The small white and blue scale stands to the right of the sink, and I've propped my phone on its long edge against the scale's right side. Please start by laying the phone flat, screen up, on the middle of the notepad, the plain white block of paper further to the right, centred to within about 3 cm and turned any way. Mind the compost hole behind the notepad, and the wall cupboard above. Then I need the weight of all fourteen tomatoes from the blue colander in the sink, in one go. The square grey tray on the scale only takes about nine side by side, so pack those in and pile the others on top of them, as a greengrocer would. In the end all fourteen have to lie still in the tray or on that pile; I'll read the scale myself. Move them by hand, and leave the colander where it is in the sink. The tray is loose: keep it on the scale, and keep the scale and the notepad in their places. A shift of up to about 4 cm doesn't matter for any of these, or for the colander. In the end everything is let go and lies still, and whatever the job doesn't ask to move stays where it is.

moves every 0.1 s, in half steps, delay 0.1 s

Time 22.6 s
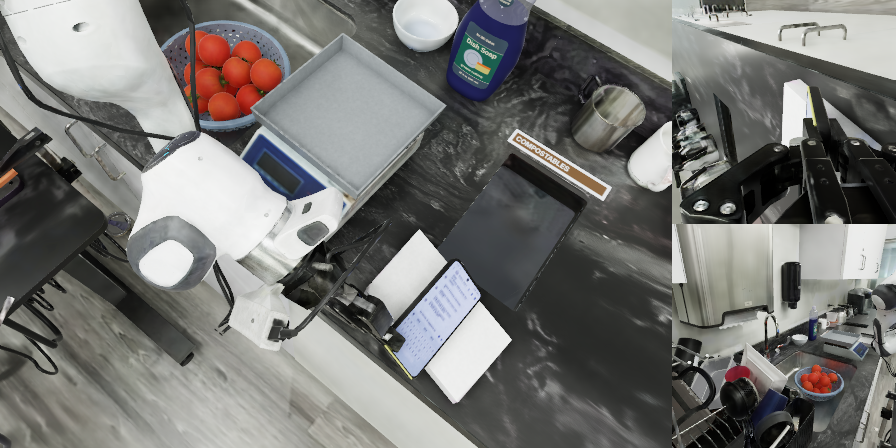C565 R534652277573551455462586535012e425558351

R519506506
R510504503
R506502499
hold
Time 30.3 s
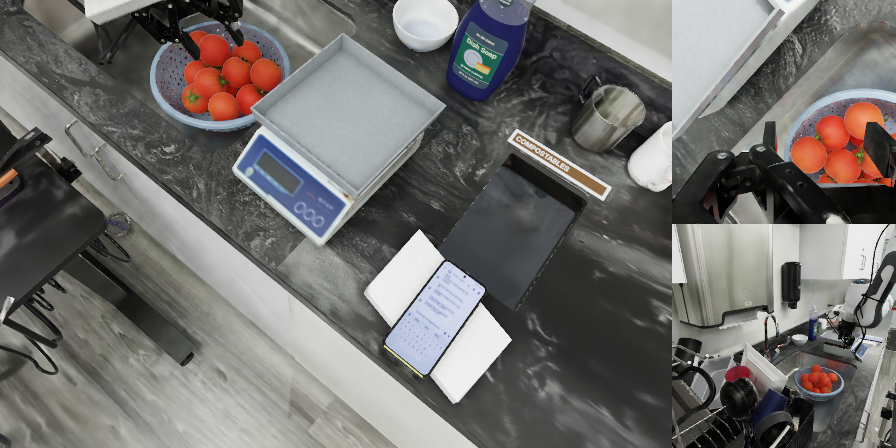C565 R472636379539592496408538493066e372498360

R478506565502494512500
R488504550501496510500
R491504554499496508500
R491506556499496510500
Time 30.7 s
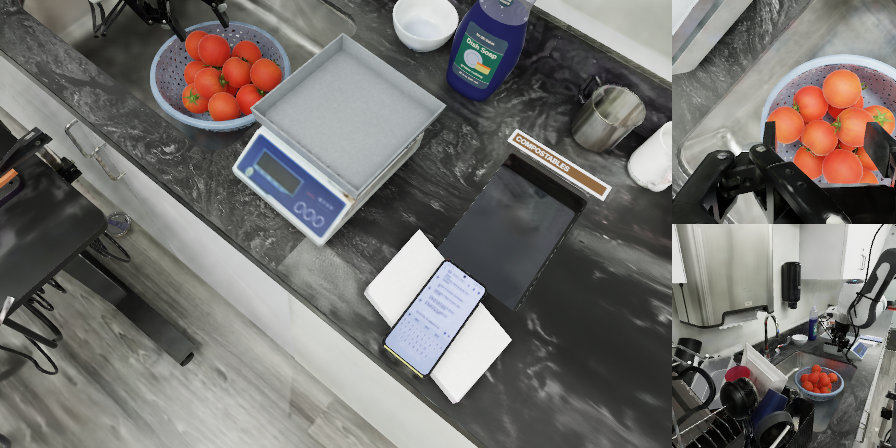C565 R465638391533595499406532488066e371498360

R485508567500494512500
R493506553499496508500
R493508555499496508500
R491510558499496510500
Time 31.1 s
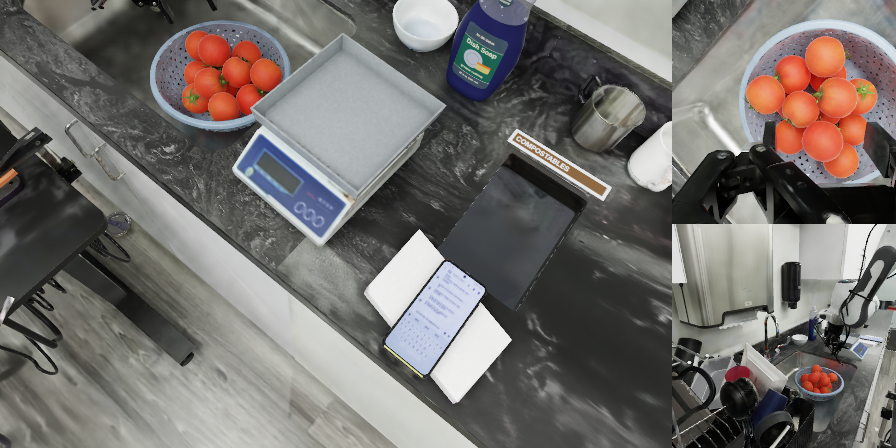C565 R459640401527596501405527483066e371498361

R490514562500496512500
R497514555499498510500
R506524544499500508500
R514532532499500506500
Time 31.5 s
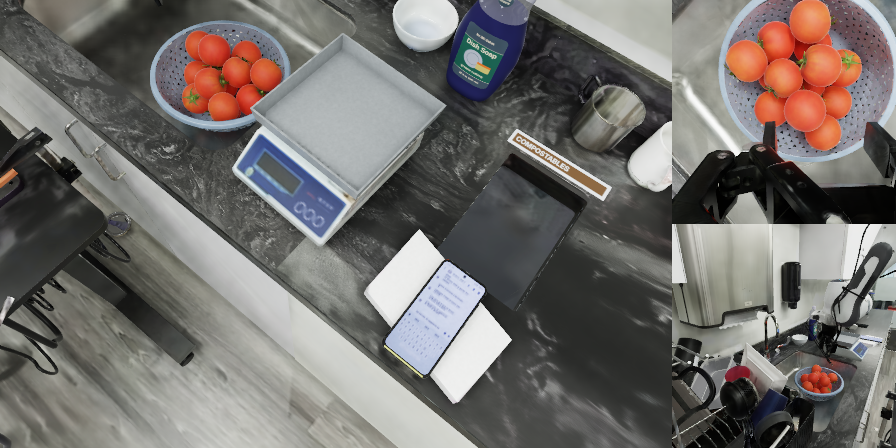C565 R453640410522598503405522478066e370498363

R520538526
R523540521496502503500
R525536519
R524534517498504502500
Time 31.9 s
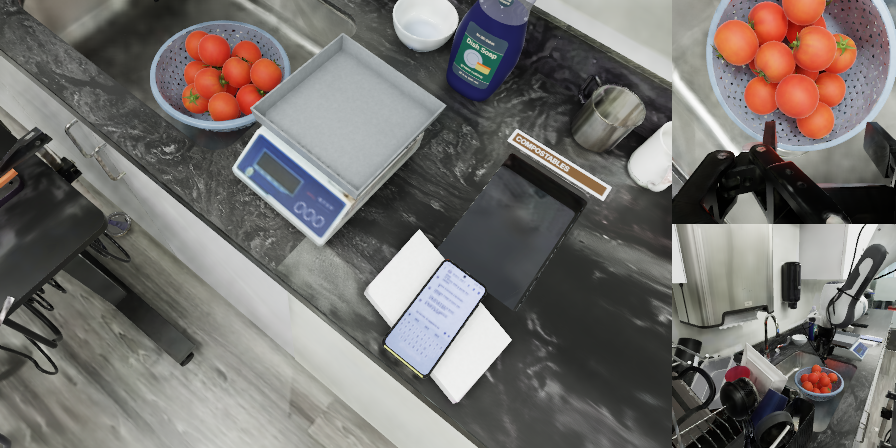C565 R451643415519598503405519476066e371500365

R526530517
R526528515498504502500
R528528514
R526526513
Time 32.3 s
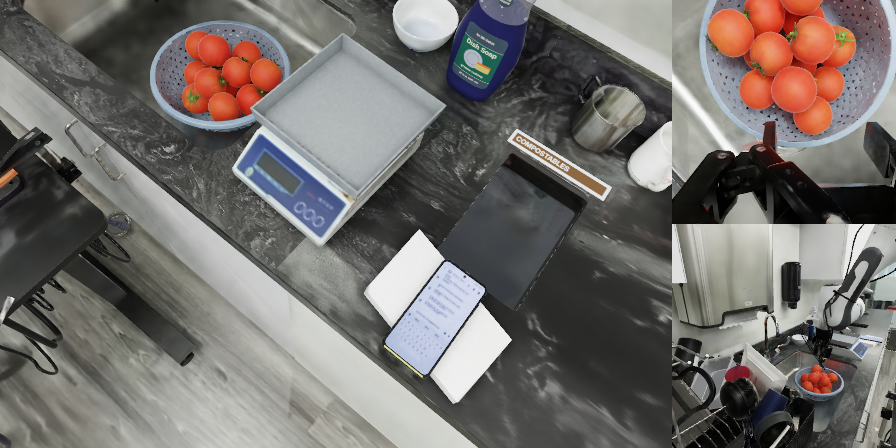C565 R450645417518598503405518475066e372501367

R527524509
R529522504
R529518502498506502500
R530516500498506502500
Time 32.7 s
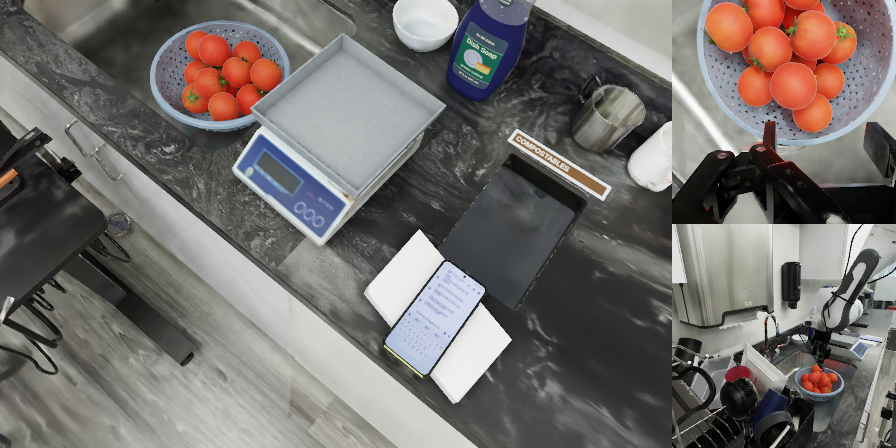C565 R450646418518598503405518474066e373502369

R528516500
R530516500
R526516501
R518514502
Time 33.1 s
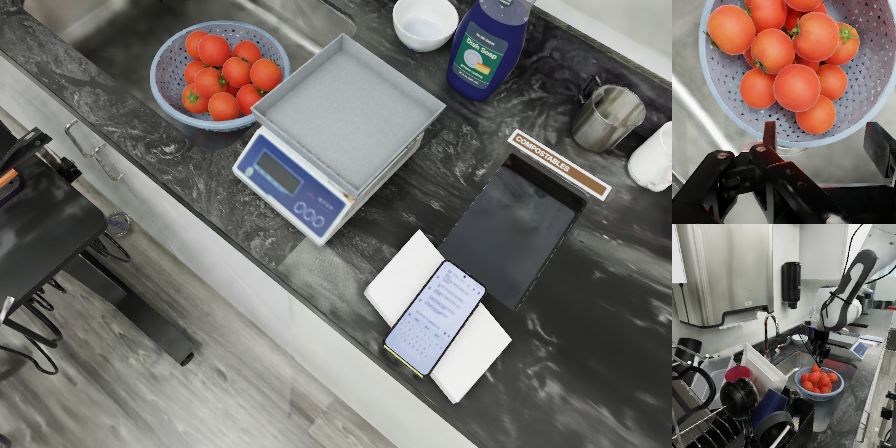C565 R452647418517599503405517476066e374503369

R508508501
hold
R498496500
R496494501
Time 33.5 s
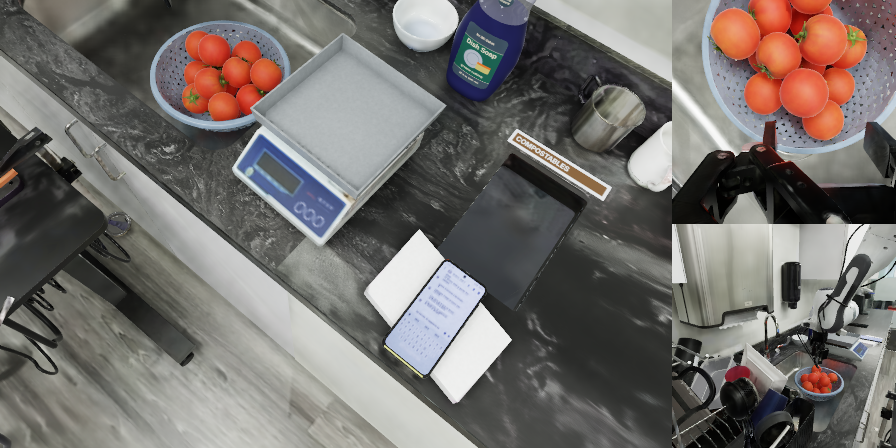C565 R454649418517599502404517476066e376504371

R496494499
R496494499
R496494499
R496494499
R496494499
R496494499
R496494499
R496496497
R496498497
R496500497
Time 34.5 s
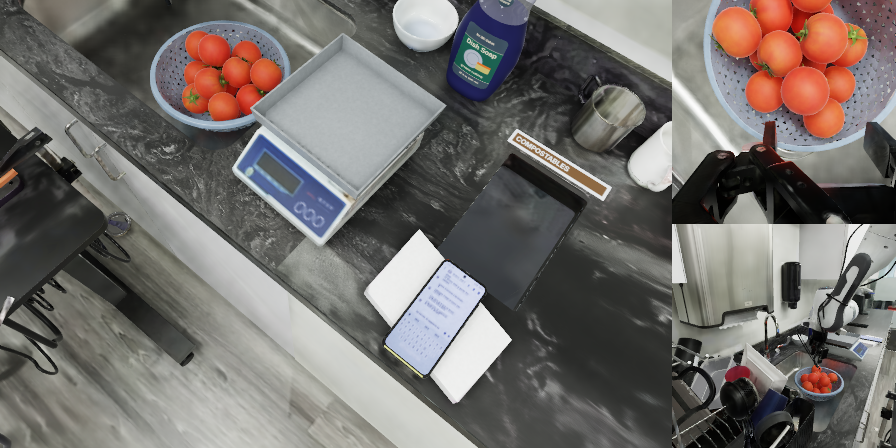C565 R454648419517599502404517476066e376504371

R496502497
R496502497
hold
hold
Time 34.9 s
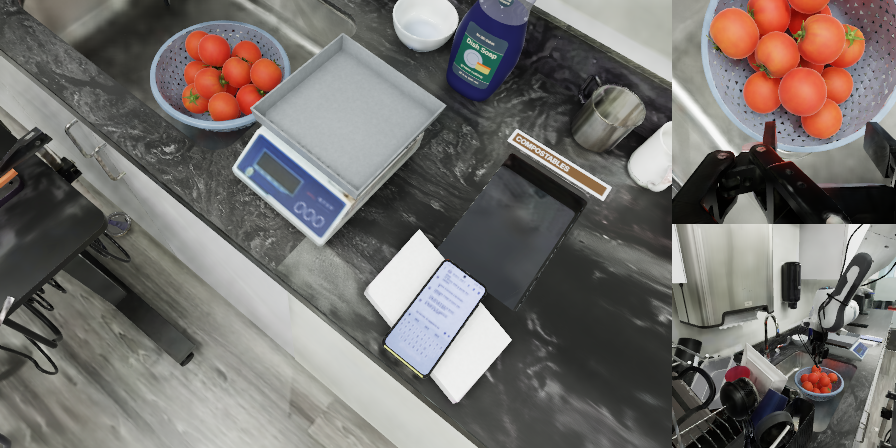C565 R453648418516599502404516477066e375504371

hold
hold
hold
R506530503502500498513
R513560504502500498513
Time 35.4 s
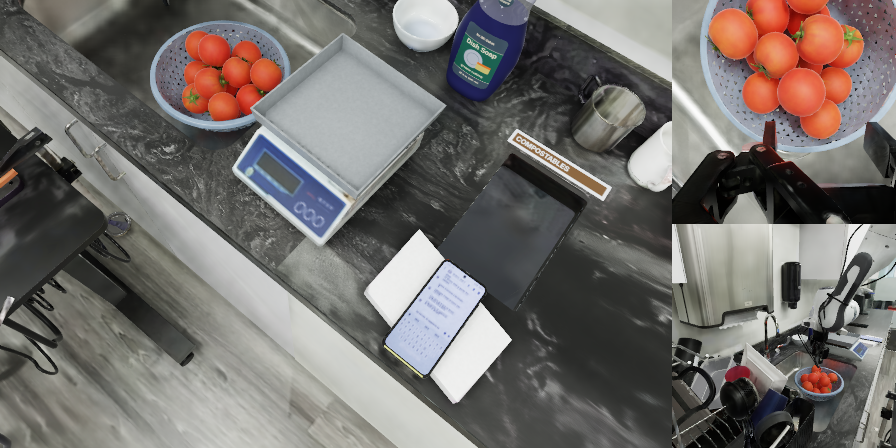C565 R453648418516599502404516477067e376504371

R515562504502500498511
R521586503
R529600504
R529586508
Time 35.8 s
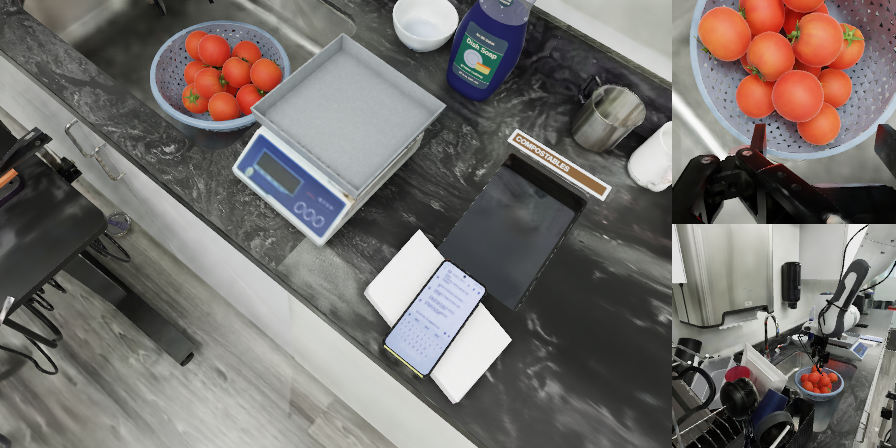C565 R452655418516599502404517477079e378507373

R536594511
R538596515
R537584517
R534582516
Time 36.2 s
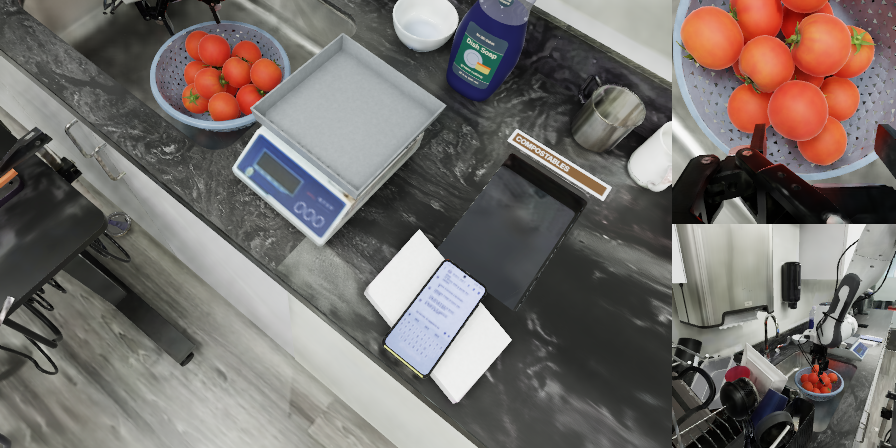C565 R454665417517599502404517477079e384513378

R532576514
R530570514
R528564512
R526552513
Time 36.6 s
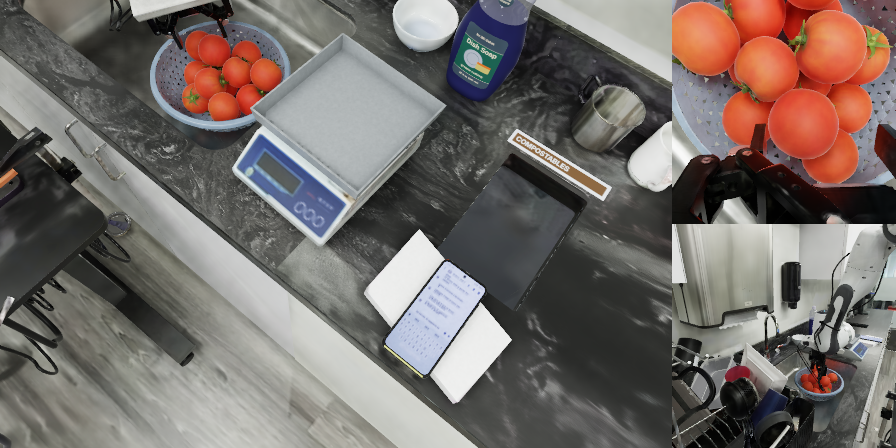C565 R455672418517599502404516477079e388519381

R524546513
R524542511
R522540511
R521542509
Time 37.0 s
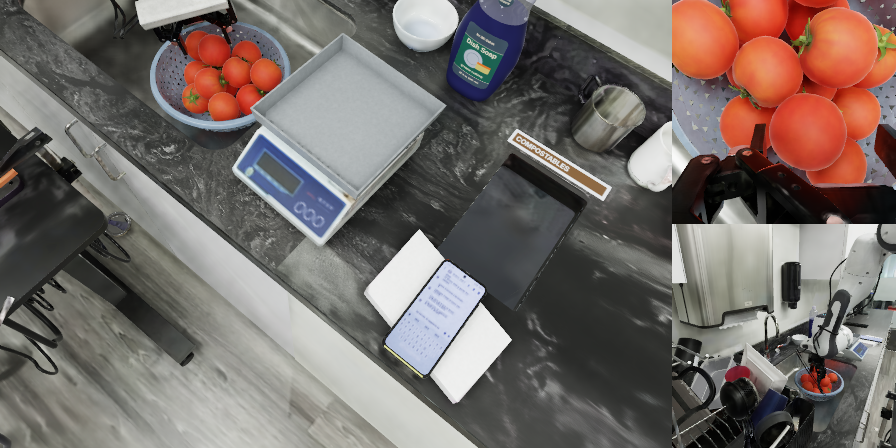C565 R456677418517599502404517477079e390522383

R521542509
R521542509
R519536510
R517532510
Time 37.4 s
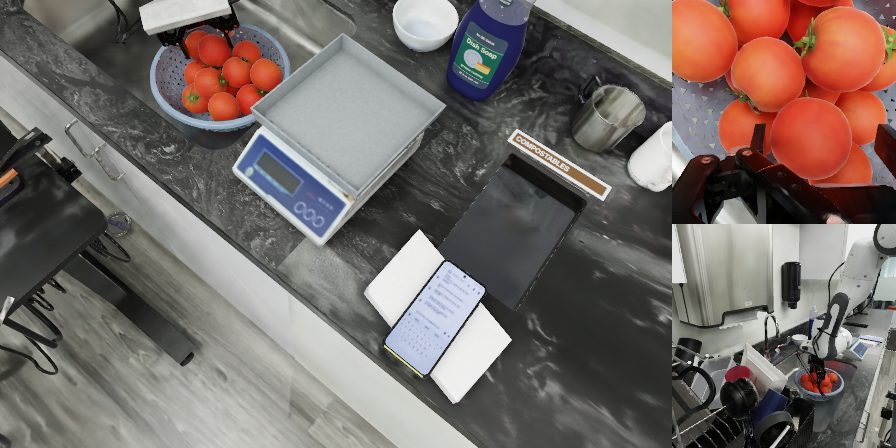C565 R457679418517599501404517477079e392524384

R517526510
R515524510
R515522510
R515522508
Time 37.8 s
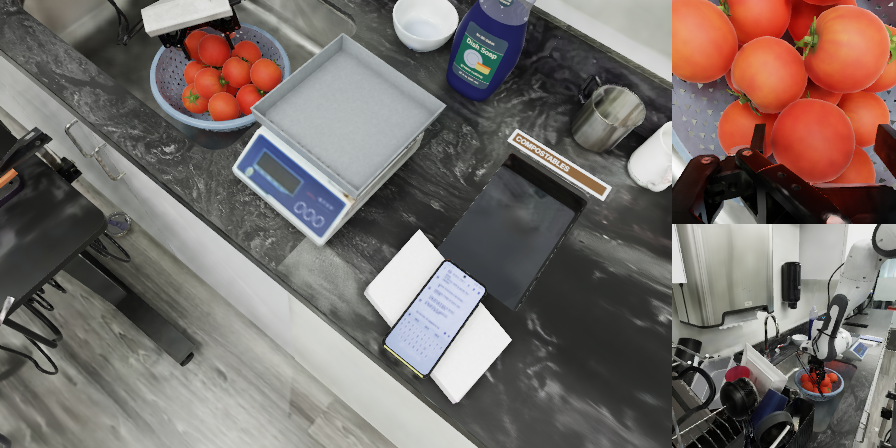C565 R457680418517599502404517477079e392525384

R513522506
R511518505
R506510503
R502502502
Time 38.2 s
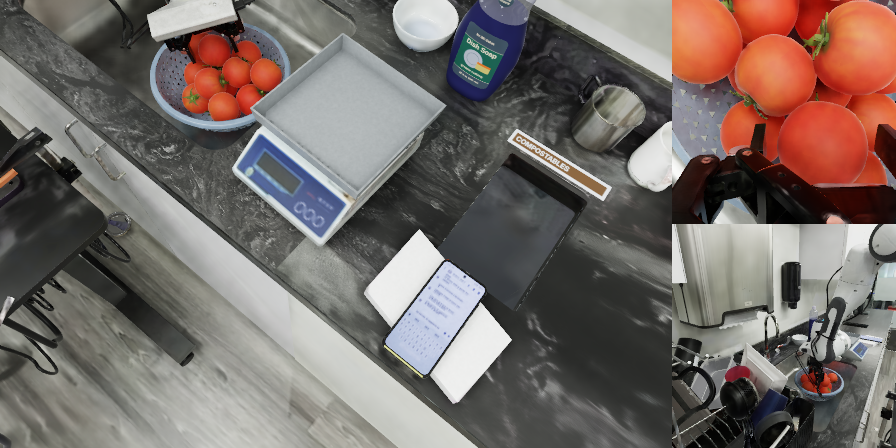C565 R459683419517598502404517477079e394528385

hold
R498494500
R498494498
R498494498
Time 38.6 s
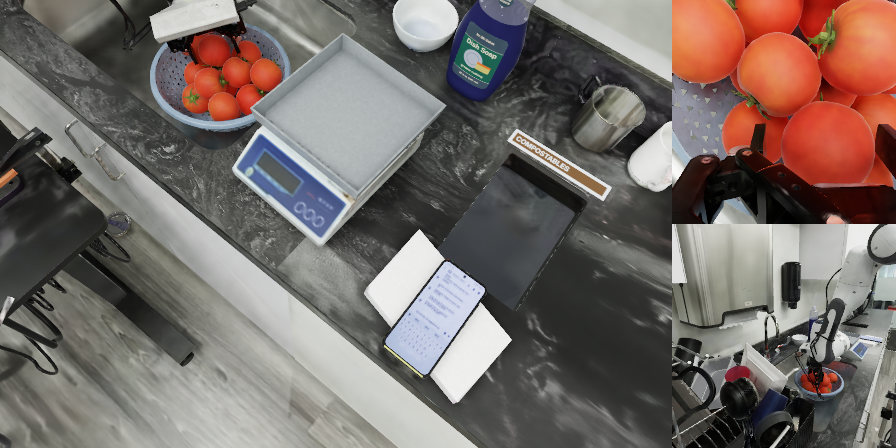C565 R460684420517598503404518477079e394529385

R498494498
R498494498
R498494498
R496494499
R496494499
R496494499
R496496499
R496498497
R496498497
R493500495
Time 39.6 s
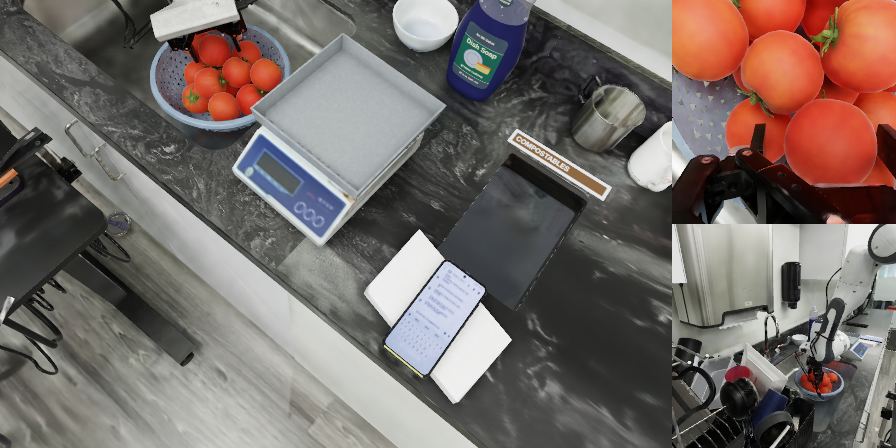C565 R460683420518598503404518477079e394528385

R496500497
R496500497
hold
hold
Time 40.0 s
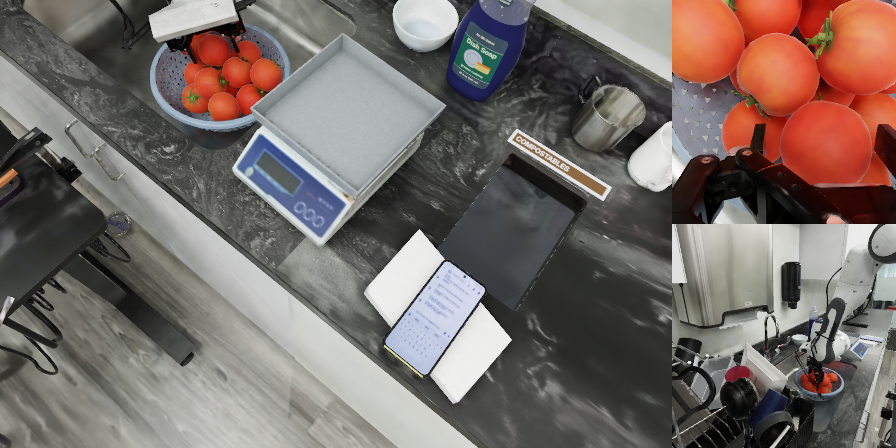C565 R459683419517598503404517477079e394528385

hold
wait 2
R500500502500500500460
R500500502500500500460
R500500502500500500460
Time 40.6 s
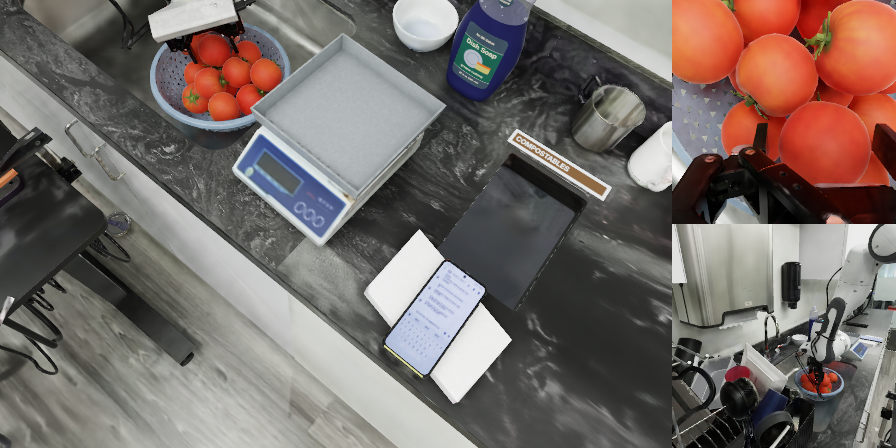C565 R459683419517598503404517477077e394528385

R500500500500500500460
R500500500500500500460
R500500500500500500460
R500500500500500500460
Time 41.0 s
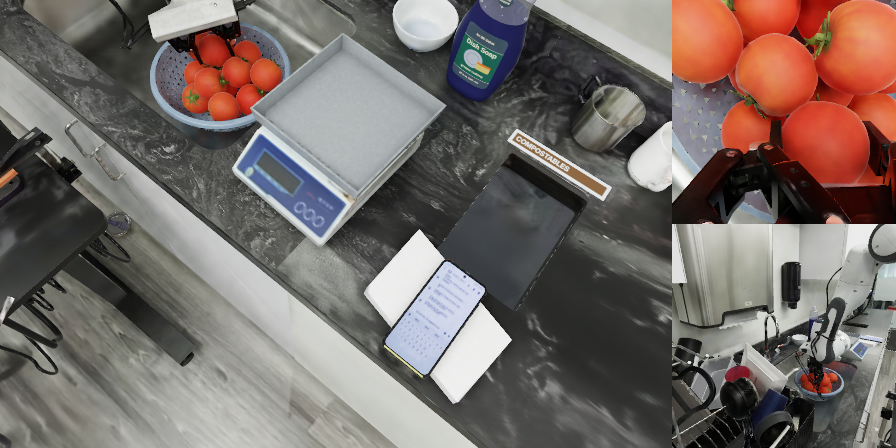C565 R459683419517598503404517477058e394528385

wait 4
R496466499
R490432497
R500396488498500500490
R513372474496502499490
R542364454494504497490
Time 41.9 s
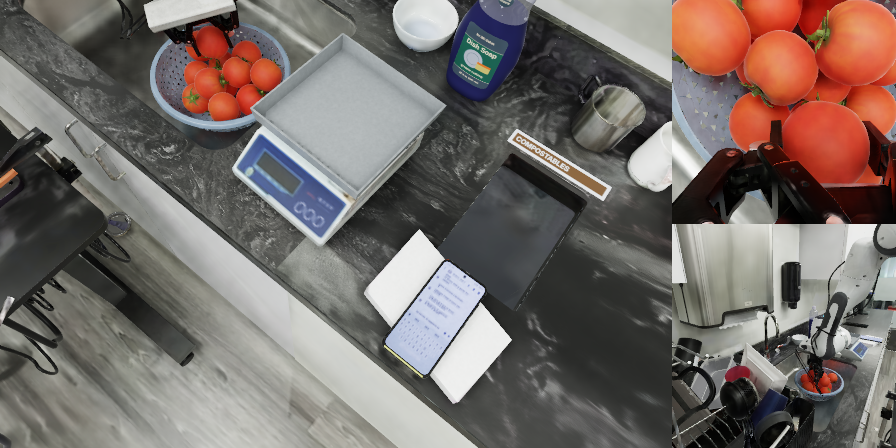C565 R459676420517598503404518477058e391523382

R564368437492504497490
R579378427490504497490
R587384424489506495490
R595392425489506495490
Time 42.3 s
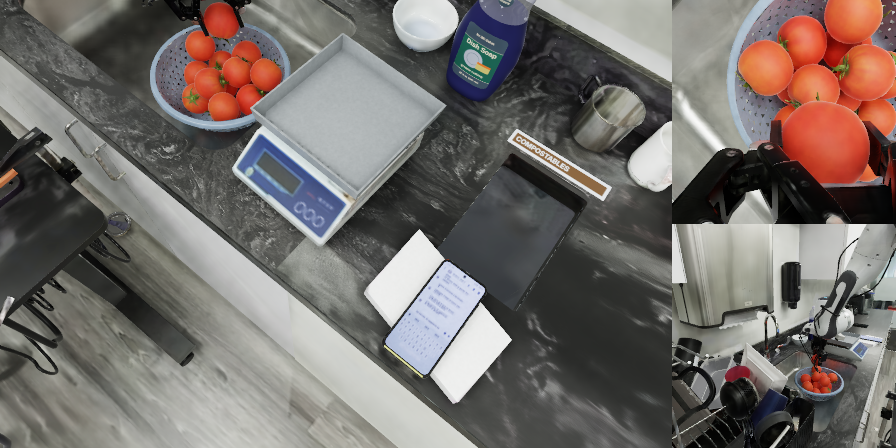C565 R467659413518598500404518479058e386513376

R603396428489506495490
R601414436489504495490
R597430443491504495490
R592444448491502495490
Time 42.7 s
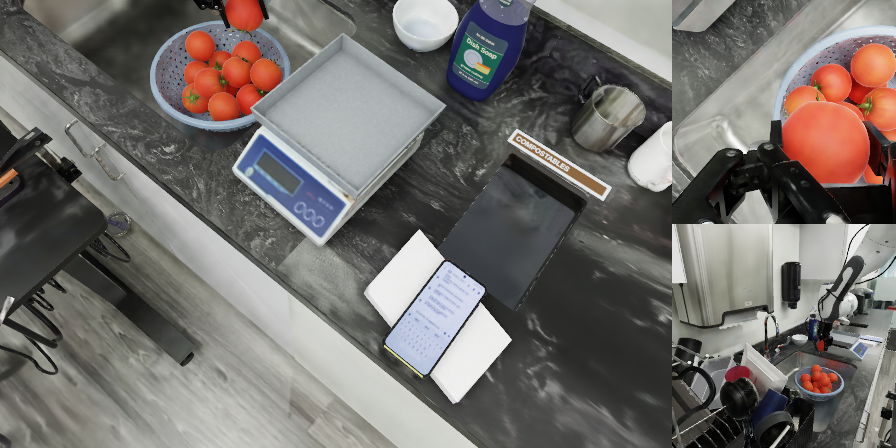C565 R481643401520598495403519483058e384507369

R570464463492502497490
R573470460492502497490
R579472457492502497490
R592470450489502495490
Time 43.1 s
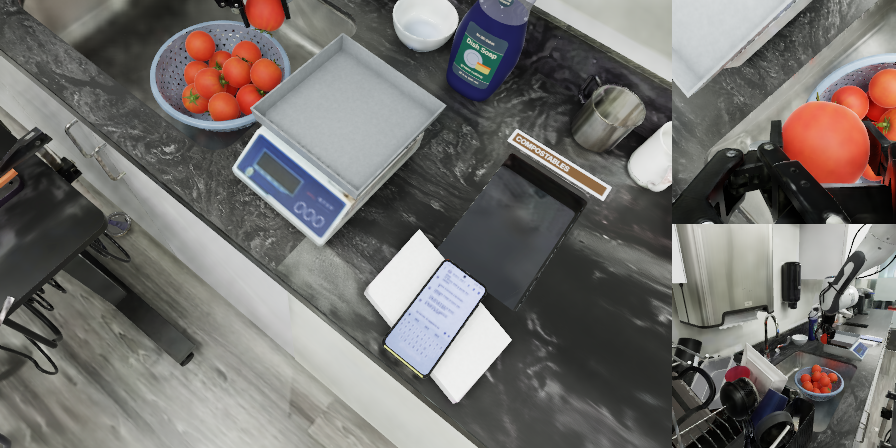C565 R489636395520598493403519484058e385507366

R581478459489502495490
R589486456489502495490
R593492456489502495490
R604494448487502496490
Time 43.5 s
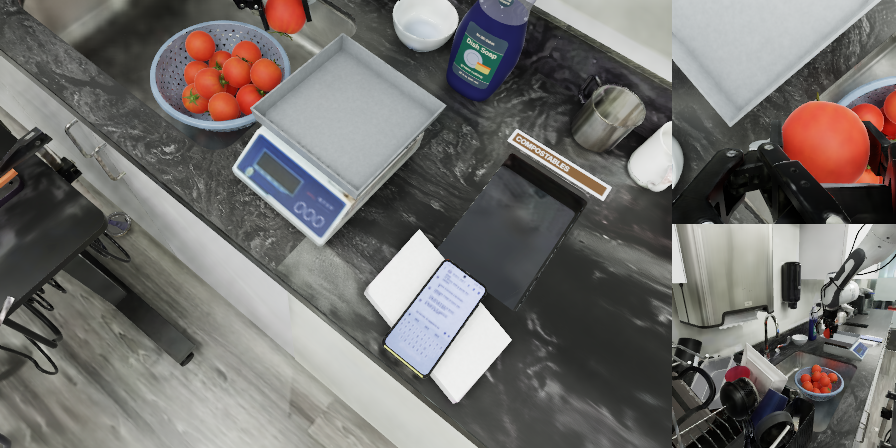C565 R497632389521597491403520486058e388508365

R589498458489502495490
R593502456489502495490
R597506455489502495490
R606506448489504495490
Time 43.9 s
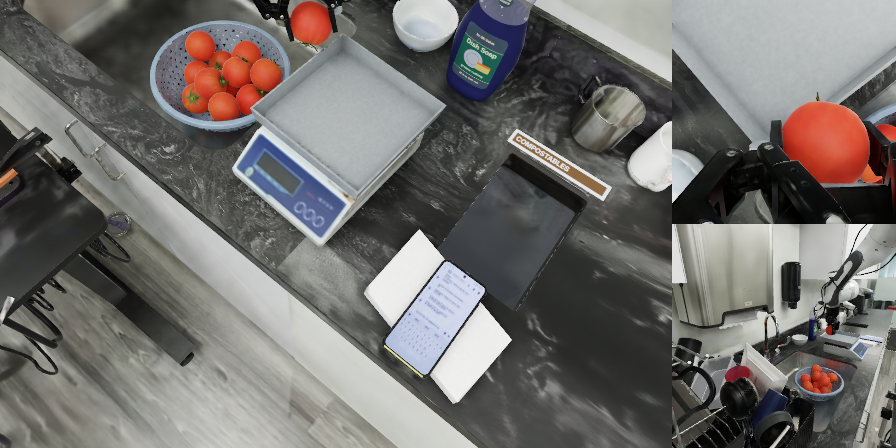C565 R507630382522597488403521487058e392511364

R591508458489502495490
R595510457491502495490
R597510457492502497490
R605510452492504497490
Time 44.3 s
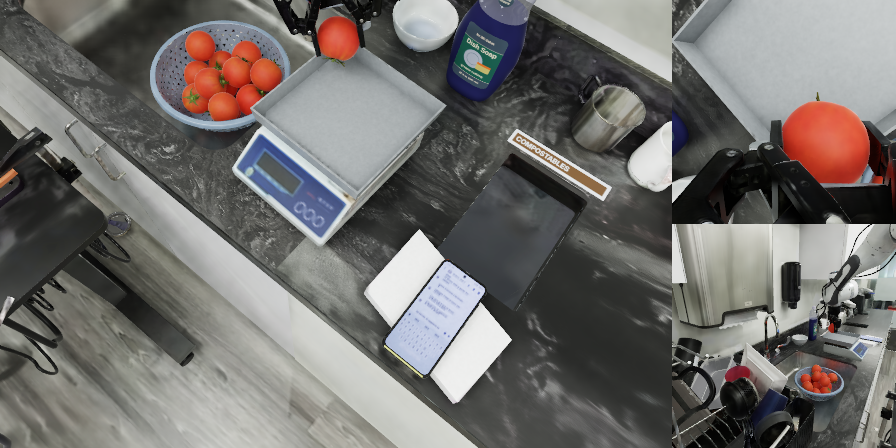C565 R517629375523596485403522488058e397515364

R590510462492504497490
R594512461494504497490
R598514461494504497490
R605514456494504497490
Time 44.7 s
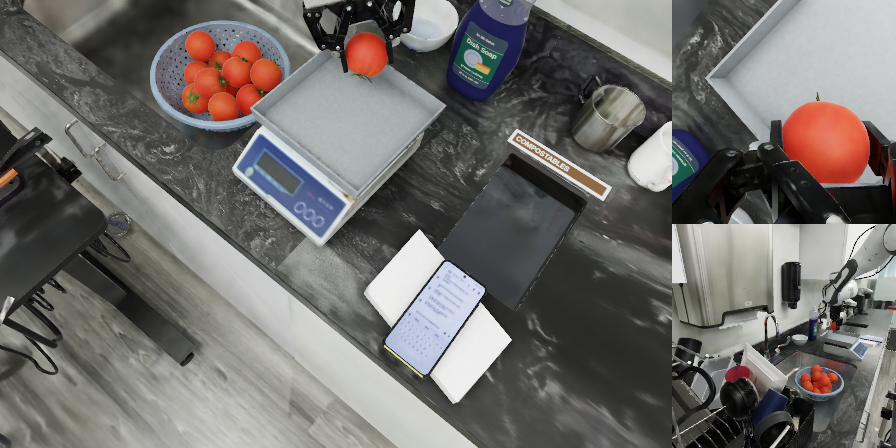C565 R526629368524595482403522489058e403520363

R590514466494502497490
R583530471494502497490
R574544480
R569550485e553578489
